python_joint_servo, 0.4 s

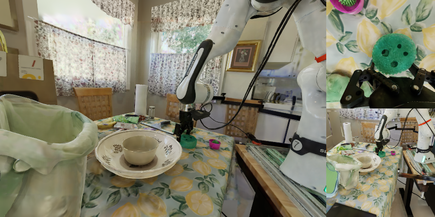R joints -9 26 -17 -139 27 162 -17, 412 -233 16, -1 1 -100, 54 84 1, 88. Camera 436 462 326, 14 -97 -20, -98 -16 8
arm.servo_j([-0.151, 0.453, -0.293, -2.417, 0.470, 2.826, -0.297])
arm.gripper.move(0.088)

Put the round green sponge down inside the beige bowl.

arm.servo_j([-0.151, 0.424, -0.280, -2.478, 0.483, 2.876, -0.309])
